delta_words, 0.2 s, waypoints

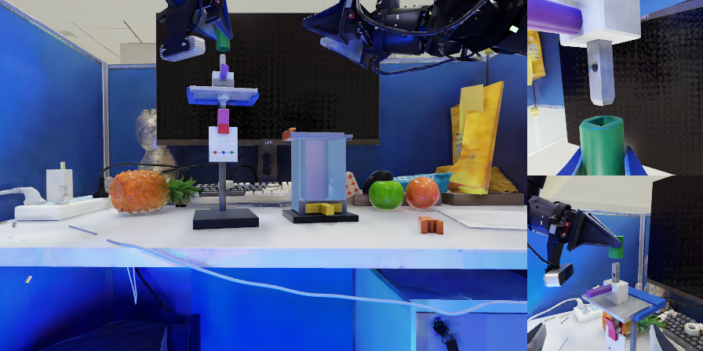R 83 -200 455, -83 -22 52, 53 -1 85, 66. L -73 -246 561, 51 34 79, -83 -2 55, 24. Camera 99, 0 2 100, 100 1 0

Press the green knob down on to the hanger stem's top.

R close 1 L left 1 down 4 tipaway 0 close 11
